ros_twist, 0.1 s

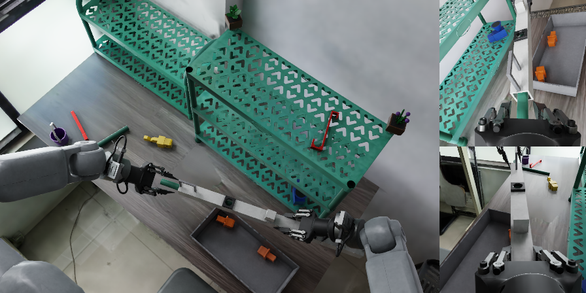R 504 15 157, -25 75 -61, 95 32 -1, 34. L 397 327 179, 47 -56 -69, -88 -32 -34, 40. Camera 155 -40 1320, 34 27 -90, 62 -79 0

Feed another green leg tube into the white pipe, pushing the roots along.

right_twist: {linear: {x: 0.000, y: 0.000, z: 0.000}, angular: {x: 0.00, y: 0.00, z: 0.00}}
right_gripper: {position: 0.000}
left_twist: {linear: {x: -0.003, y: -0.001, z: 0.002}, angular: {x: 0.00, y: 0.00, z: 0.00}}
left_gripper: {position: 0.040}
